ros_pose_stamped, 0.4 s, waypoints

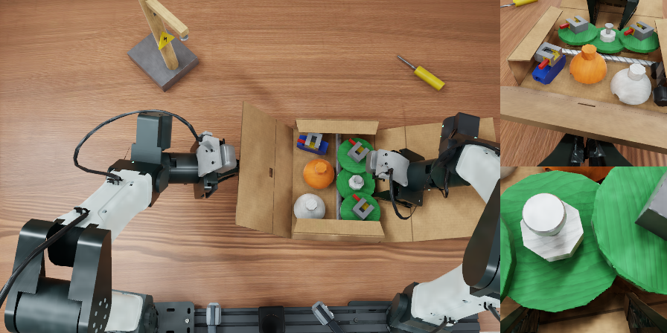R 272 -225 17, 12 59 -80, 98 -18 2, 58. L 279 55 110, 12 -90 -43, -99 -13 0, 0. Camera 20 2 890, 32 4 -95, -1 -100 -5
right_pose: {position: {x: 0.2723, y: -0.2255, z: 0.0173}, orientation: {x: -0.726, y: -0.609, z: -0.250, w: 0.198}}
right_gripper: {position: 0.0575}
left_pose: {position: {x: 0.2792, y: 0.0547, z: 0.1099}, orientation: {x: 0.633, y: -0.558, z: 0.404, w: 0.352}}
left_gripper: {position: 0.0000}

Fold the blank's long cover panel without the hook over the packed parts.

right_pose: {position: {x: 0.2692, y: -0.2334, z: 0.0107}, orientation: {x: -0.739, y: -0.608, z: -0.221, w: 0.189}}
right_gripper: {position: 0.0573}
left_pose: {position: {x: 0.2802, y: 0.0001, z: 0.1440}, orientation: {x: 0.639, y: -0.553, z: 0.401, w: 0.353}}
